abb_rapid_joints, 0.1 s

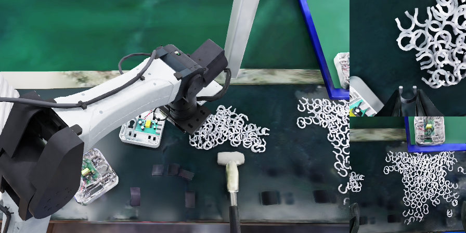R joints -12 77 99 -84 -5 -11, 275 -356 308, 47 -1 -88, -1 -100 1, 98. L joints -44 124 101 -61 -1 -2, 319 6 52, 8 -6 -100, -67 -74 -1, 17. Camera 21 13 712, 43 2 -90, 1 -100 -2
T_ROB_R: MoveAbsJ [-12.3,77.2,98.8,-84.2,-5.1,-10.7], vmax, fine, tool0;
T_ROB_R: g_MoveTo 98.2;
T_ROB_L: MoveAbsJ [-43.9,124.2,100.7,-60.8,-0.5,-1.9], vmax, fine, tool0;
T_ROB_L: g_MoveTo 17.1;

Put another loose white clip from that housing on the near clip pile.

T_ROB_L: MoveAbsJ [-47.4,124.7,98.2,-51.6,-0.3,7.1], vmax, fine, tool0;
T_ROB_L: g_MoveTo 10.4;
